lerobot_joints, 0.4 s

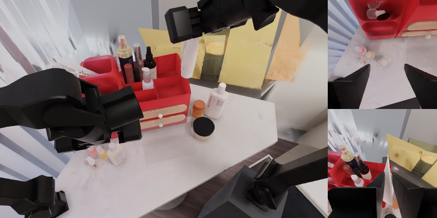R joints -10 83 105 -59 14 10, 320 -101 376, 75 31 -58, 38 -92 1, 10. L joints -11 73 68 -80 -21 -78, 130 131 174, 37 5 -93, 14 -99 0, 60. Camera -101 -10 571, 63 -3 -78, -5 -100 0
{"right_j1.pos": -9.8, "right_j2.pos": 82.8, "right_j3.pos": 104.6, "right_j4.pos": -58.7, "right_j5.pos": 14.1, "right_j6.pos": 9.7, "right_grip.pos": 11, "left_j1.pos": -11.3, "left_j2.pos": 73.1, "left_j3.pos": 67.8, "left_j4.pos": -79.7, "left_j5.pos": -21.4, "left_j6.pos": -77.6, "left_grip.pos": 70}

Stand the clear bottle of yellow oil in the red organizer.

{"right_j1.pos": -8.5, "right_j2.pos": 100.8, "right_j3.pos": 117.1, "right_j4.pos": -53.0, "right_j5.pos": 15.8, "right_j6.pos": 11.6, "right_grip.pos": 1, "left_j1.pos": -12.3, "left_j2.pos": 72.4, "left_j3.pos": 66.9, "left_j4.pos": -80.2, "left_j5.pos": -21.6, "left_j6.pos": -79.5, "left_grip.pos": 70}
